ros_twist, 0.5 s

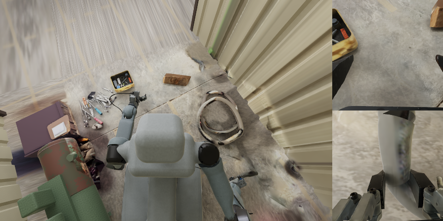R -174 -591 66, 16 -42 -90, -87 -49 8, 30. L 536 220 215, 79 -11 -60, -15 -99 -2, 101. Camera -47 -21 1514, 31 1 -95, 2 -100 0

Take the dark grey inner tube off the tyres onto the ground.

right_twist: {linear: {x: -0.023, y: -0.011, z: -0.019}, angular: {x: 0.00, y: 0.00, z: 0.00}}
right_gripper: {position: 0.000}
left_twist: {linear: {x: 0.000, y: 0.000, z: 0.000}, angular: {x: 0.00, y: 0.00, z: 0.00}}
left_gripper: {position: 0.101}
